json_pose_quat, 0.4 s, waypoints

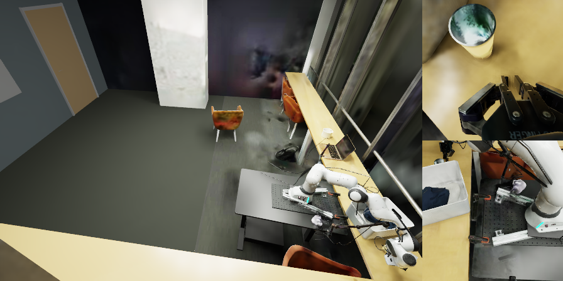R 621 -429 19, 29 36 -88, 79 -62 1, 24. Camera -586 -1396 1734, -21 75 -63, 96 27 0
{"arm": {"position": [0.621, -0.429, 0.019], "rotation": [0.102, -0.872, -0.426, -0.218], "gripper": 0.024}}

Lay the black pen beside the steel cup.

{"arm": {"position": [0.610, -0.429, 0.102], "rotation": [0.105, -0.873, -0.425, -0.216], "gripper": 0.030}}
